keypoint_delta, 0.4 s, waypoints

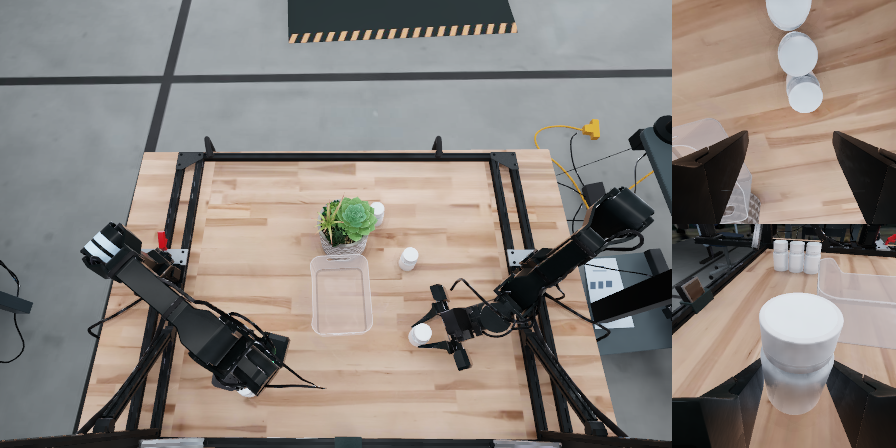R 183 963 160, -89 41 -21, -24 0 97, 42. L -189 897 140, 4 98 17, -97 0 24, 60. Camera 1045, -1 91 42, 100 1 0

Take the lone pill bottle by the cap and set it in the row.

R383448519514500485506500456 L547453511543500531502500445
